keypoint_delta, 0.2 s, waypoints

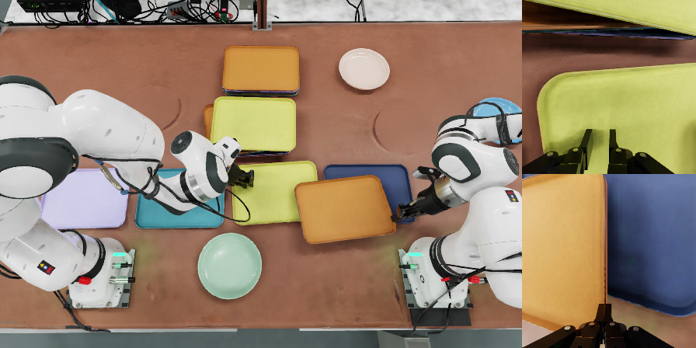R 422 977 226, -42 89 -15, 90 43 7, 3. L -53 1014 353, 43 90 1, 90 -43 2, 21. Camera 1043, -1 93 36, 100 1 0

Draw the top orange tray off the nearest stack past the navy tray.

R501487557499502529491499527 L498499499504498499496502499
